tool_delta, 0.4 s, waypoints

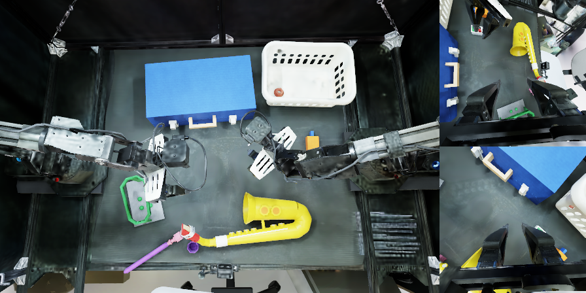R 85 760 169, -40 83 38, 68 -1 74, 29. L -99 667 68, 61 77 -17, 5 -26 -96, 60. Camera 860, -2 98 22, 100 2 0

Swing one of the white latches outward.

R526501510492497518499 L514493444508486506500
